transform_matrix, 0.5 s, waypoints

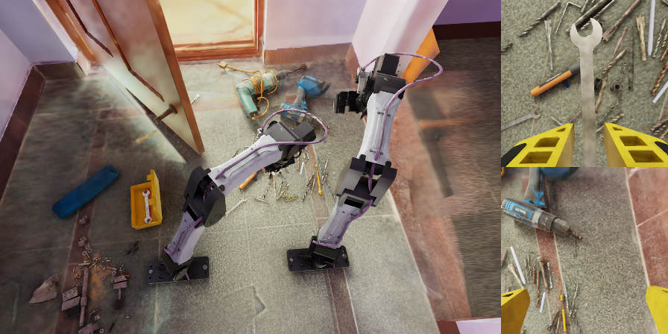R 420 -385 262, 48 -6 -87, -15 -99 -1, 94. L 295 -100 161, 33 11 -94, 28 -96 -1, 23. Camera -142 -7 964, 47 -3 -88, -8 -100 -1
right matrix: 0.864 -0.145 0.482 0.420 -0.133 -0.989 -0.060 -0.385 0.486 -0.012 -0.874 0.262; gripper: 0.094
left matrix: 0.901 0.276 0.334 0.295 0.254 -0.961 0.110 -0.100 0.351 -0.014 -0.936 0.161; gripper: 0.023

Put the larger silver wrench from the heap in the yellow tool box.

right matrix: 0.863 -0.146 0.483 0.420 -0.133 -0.989 -0.061 -0.384 0.487 -0.011 -0.873 0.262
left matrix: 0.955 0.251 0.159 0.292 0.243 -0.968 0.065 0.110 0.170 -0.023 -0.985 0.204; gripper: 0.000
